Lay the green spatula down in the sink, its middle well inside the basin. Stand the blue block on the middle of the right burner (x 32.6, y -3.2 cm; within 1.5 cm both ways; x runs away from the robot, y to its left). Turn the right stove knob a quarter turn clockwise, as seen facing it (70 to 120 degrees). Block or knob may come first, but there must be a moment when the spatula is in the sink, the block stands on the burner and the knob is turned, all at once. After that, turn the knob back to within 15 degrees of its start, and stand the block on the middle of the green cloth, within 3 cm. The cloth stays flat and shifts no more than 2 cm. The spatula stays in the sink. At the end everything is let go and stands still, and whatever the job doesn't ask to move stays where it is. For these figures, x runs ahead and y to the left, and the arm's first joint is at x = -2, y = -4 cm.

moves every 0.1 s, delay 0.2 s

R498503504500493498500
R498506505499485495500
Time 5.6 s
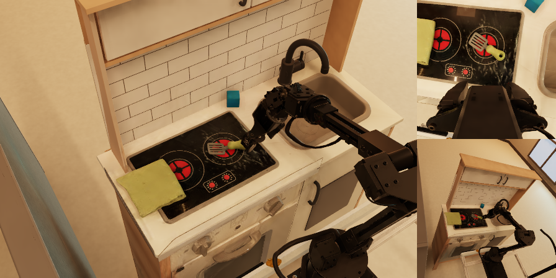C550 R526678395473594521424493435056

R496508507498482493500
R496509507498483493500
R496509506498483493495
R496508506498482493495
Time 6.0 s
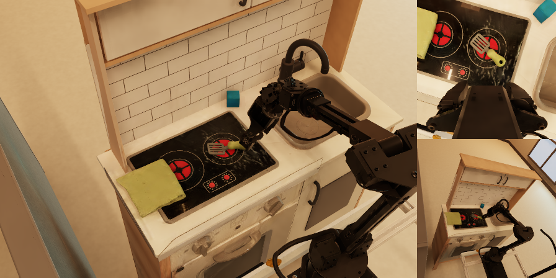C550 R525680398475595517436497423056

R496509505498482493500
R496509506498482493500
R496508506498481492500
R496508507498482492500
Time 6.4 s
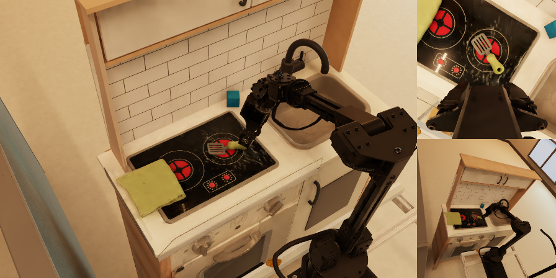C550 R523683402480597511457501410052

R495508506498482493495
R496508506498482493495
R498505502498489495500
R498504501499490496500
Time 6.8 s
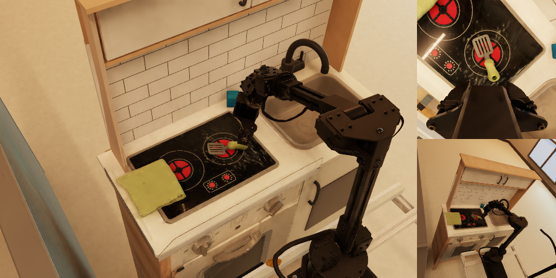C550 R521686406487599505481503402049

R498504502499487495500
R498505502498488495500
R498505502498489495500
R498504502499489495500
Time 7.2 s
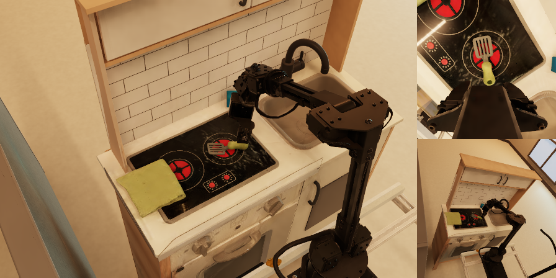C550 R520688408492600503496503400048

R498504502499489496500
R498504501498490496500
R500502499499495497500
R501500498
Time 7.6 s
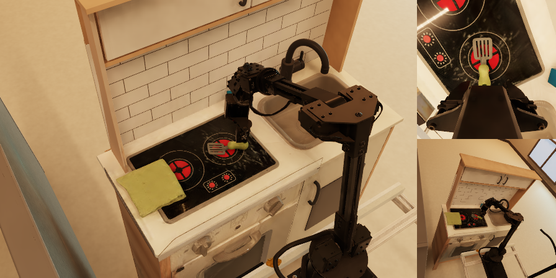C550 R518690410496600502509502400048

R501499497
R501499498
R501499498
R501499498
R501499497
R501499497
R501500497
R501500497
R501499498
R501499498
R501499497
R500509496
R499518496
R499522496499500499500
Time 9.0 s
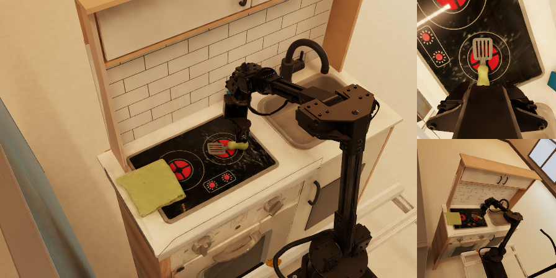C550 R518691411497600501511501401048

R500523494
R501520494
R501517494
R501510495499499499460
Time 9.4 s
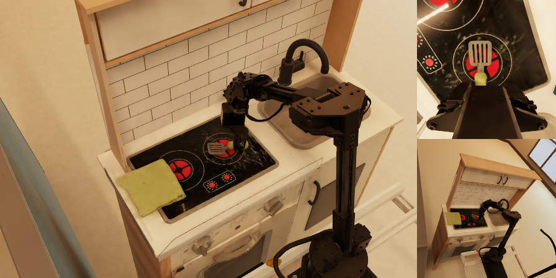C550 R517697411497600502512502401048

R501505496499499499460
R501501497499500499466
R501501496499500499479
R501501496499500499480
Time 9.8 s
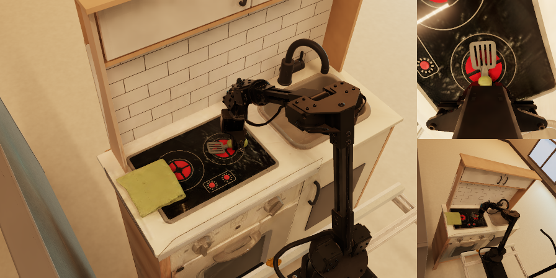C550 R517701411498600501512502401021

R501501497500499499480
R504488497
R505474498
R505470499
R505471502
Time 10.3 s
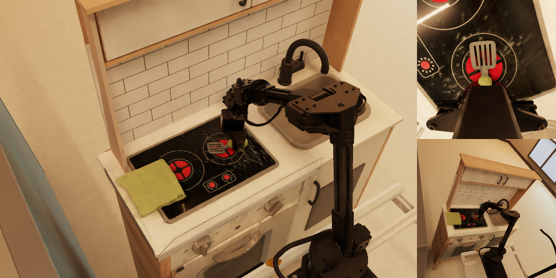C550 R518701410499600499512499401021

R503481501
R502491500
R503495499
R503496499
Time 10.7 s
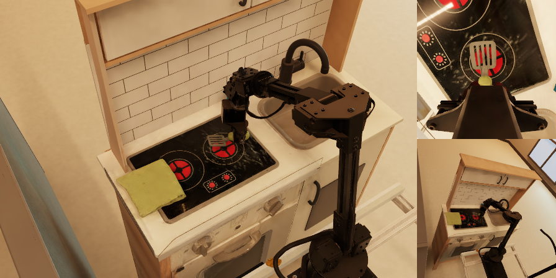C550 R517693410499600499513499401021

R503495499
R503496498
R502495499
R502495499
R502495499
R503496499
R503496499
R502496500
R502497499
R502497499
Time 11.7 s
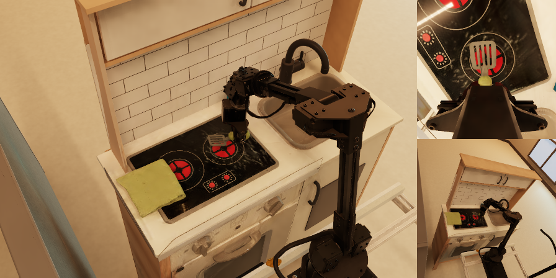C550 R518693410499600499513499401021

R502497499
R502497499
R502496500
R502498499
R502498499
R502497499
R502497499
R515499506503507501490
R527500513505515502490
R534500518507519503490
R536502515506520502490
R535503514506520502490
R534502515507520502490
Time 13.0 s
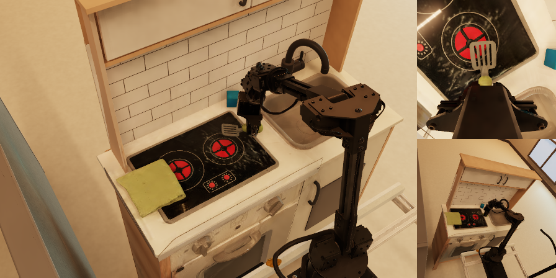C550 R527693416496600506496506400021

R535502515506520503490
R536502514506520503490
R535504514506521502490
R534507513505520502490
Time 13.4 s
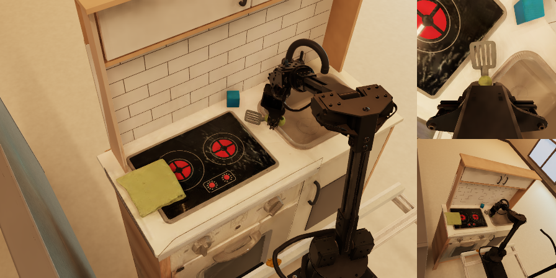C550 R541693423496598517470515406021

R531512512505518503490
R529516511505518503490
R522526507501512501490
R517532505499505500490
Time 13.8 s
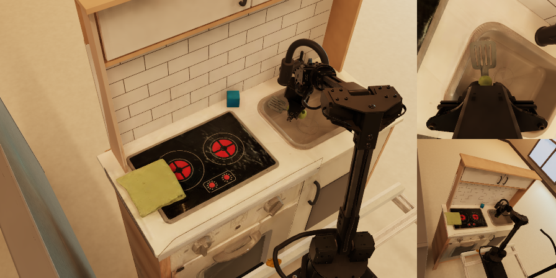C550 R554694430498596529447523419021

R512529502
R508524501
R506522500
R504520500
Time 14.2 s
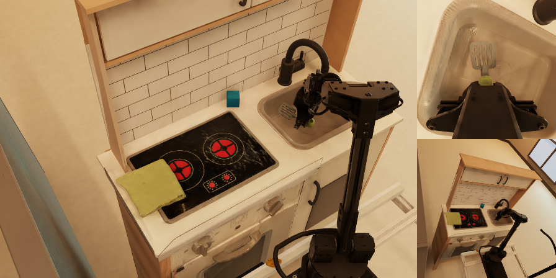C550 R560705432500596529440523424021

R504517500
R503513498
R502510498
R501509499
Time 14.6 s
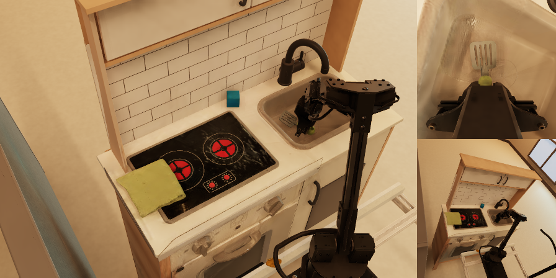C550 R561712433500596528440522423021

R501509499
R500510498
R500510498
R500508498
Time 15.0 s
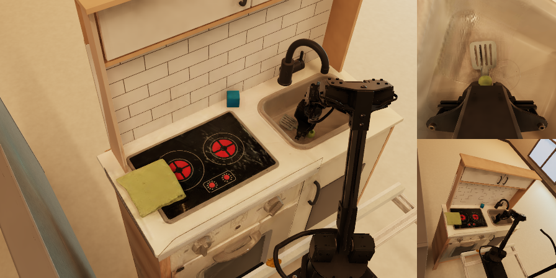C550 R562715433500596528440522424021

R500505498500499500519
R500503498500500501519
R500502498500500500515
R501502498
